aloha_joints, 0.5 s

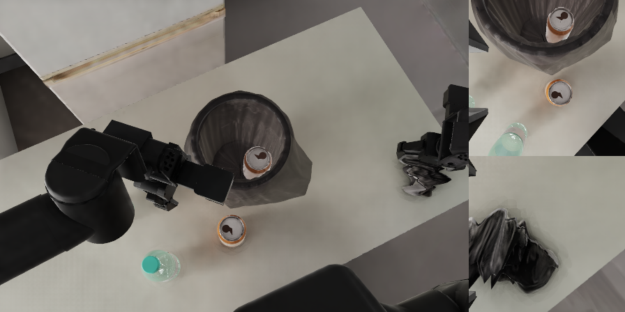R joints 90 -78 -62 -111 -144 35 -52, 235 -468 67, 0 0 -100, -59 -81 0, 106. L joints 64 135 74 -129 28 36 -70, 346 77 288, -6 -12 -99, -74 67 -4, 60. Camera 157 42 1050, 25 -10 -96, -37 -93 0
[1.114, 2.360, 1.284, -2.257, 0.487, 0.632, -1.228, 0.57, 1.576, -1.356, -1.086, -1.940, -2.512, 0.615, -0.903, 1.00]

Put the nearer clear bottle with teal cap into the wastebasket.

[0.902, 1.934, 0.892, -2.579, 0.206, 0.230, -1.318, 0.56, 1.576, -1.356, -1.086, -1.940, -2.512, 0.615, -0.903, 1.00]
